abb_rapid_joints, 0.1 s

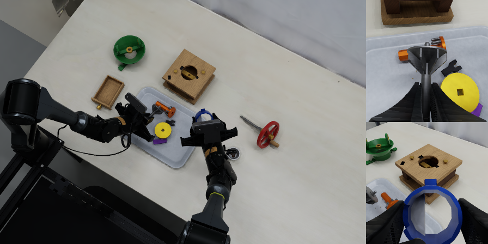R joints 14 84 -27 -54 -33 34, 323 -123 166, 64 61 -47, 69 -73 0, 54. L joints -61 102 -35 -71 -27 29, 261 48 62, 64 -23 -74, -24 -97 9, 10. Camera -31 -272 1307, 26 17 -95, 54 -84 0
T_ROB_R: MoveAbsJ [13.9,83.5,-27.4,-53.5,-33.4,33.8], vmax, fine, tool0;
T_ROB_R: g_MoveTo 53.7;
T_ROB_L: MoveAbsJ [-61.2,102.4,-34.7,-70.6,-27.1,28.8], vmax, fine, tool0;
T_ROB_L: g_MoveTo 9.7;

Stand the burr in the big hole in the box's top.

T_ROB_R: g_MoveTo 41.3;
T_ROB_L: MoveAbsJ [-58.4,96.2,-33.3,-81.3,-21.4,31.5], vmax, fine, tool0;
T_ROB_L: g_MoveTo 0.0;
